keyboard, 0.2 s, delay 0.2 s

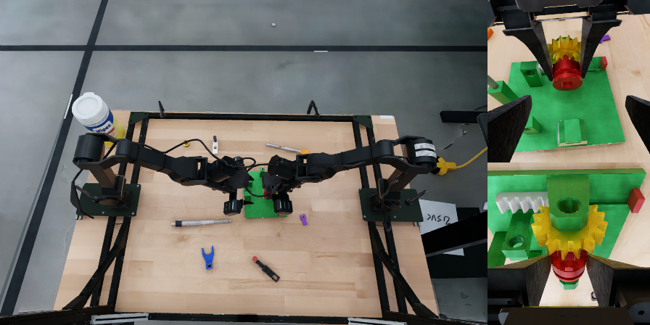R 88 955 310, -50 87 -5, 4 -3 -100, 38. L 21 911 301, 76 65 -3, -4 0 -100, 78. Camera 1021, 0 91 41, 100 0 0

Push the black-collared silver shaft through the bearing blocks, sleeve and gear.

R> f2 x12 L> a38 f2 s31 k2 j4
